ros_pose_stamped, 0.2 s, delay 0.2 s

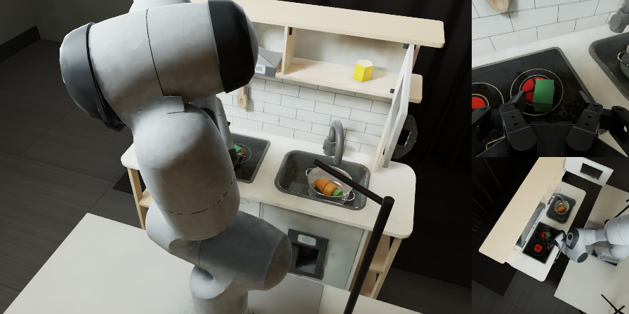R 406 129 108, 69 -29 -66, -36 -93 2, 64. Camera -378 -174 822, 71 26 -66, 35 -94 0
pose: {position: {x: 0.4058, y: 0.1285, z: 0.1078}, orientation: {x: 0.896, y: -0.165, z: 0.402, w: 0.085}}
gripper: {position: 0.0640}

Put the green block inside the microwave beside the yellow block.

pose: {position: {x: 0.4211, y: 0.1313, z: 0.0875}, orientation: {x: 0.905, y: -0.172, z: 0.381, w: 0.078}}
gripper: {position: 0.0603}
